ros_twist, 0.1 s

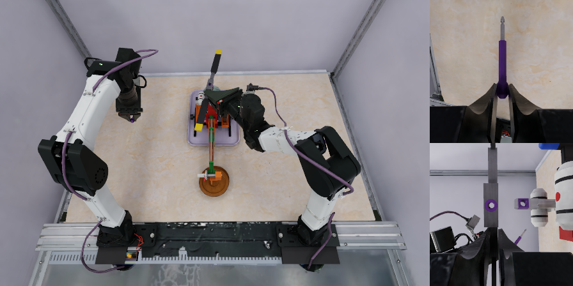R 432 20 236, 82 57 -1, -1 -1 -100, 10. L 361 288 202, 31 23 -92, 13 -97 -20, 14. Camera -114 -18 855, 49 2 -87, 0 -100 -2

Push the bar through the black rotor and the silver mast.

right_twist: {linear: {x: -0.003, y: 0.002, z: 0.004}, angular: {x: 0.00, y: 0.00, z: 0.00}}
right_gripper: {position: 0.000}
left_twist: {linear: {x: 0.042, y: -0.047, z: 0.041}, angular: {x: -0.21, y: 0.06, z: -0.67}}
left_gripper: {position: 0.000}
